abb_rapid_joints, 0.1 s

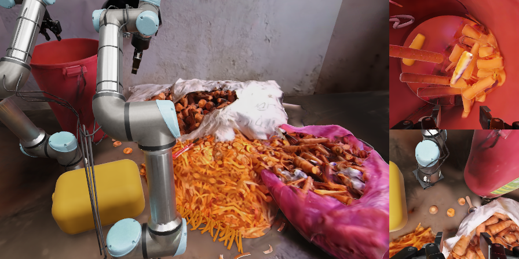R joints -33 -110 -39 -112 110 -268, 373 177 548, -20 30 -93, 57 81 14, 53. L joints 132 -105 67 -68 -89 -2, 179 668 609, 20 20 -96, -70 71 0, 56. Camera -88 -784 982, 52 61 -61, 76 -65 0
T_ROB_R: MoveAbsJ [-32.8,-110.3,-39.1,-111.9,109.6,-267.7], vmax, fine, tool0;
T_ROB_R: g_MoveTo 52.8;
T_ROB_L: MoveAbsJ [132.2,-105.3,66.5,-68.0,-89.5,-1.8], vmax, fine, tool0;
T_ROB_L: g_MoveTo 55.5;

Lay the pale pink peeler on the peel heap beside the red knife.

T_ROB_R: g_MoveTo 52.4;
T_ROB_L: MoveAbsJ [131.8,-104.8,65.0,-66.9,-89.2,-2.8], vmax, fine, tool0;
T_ROB_L: g_MoveTo 56.0;
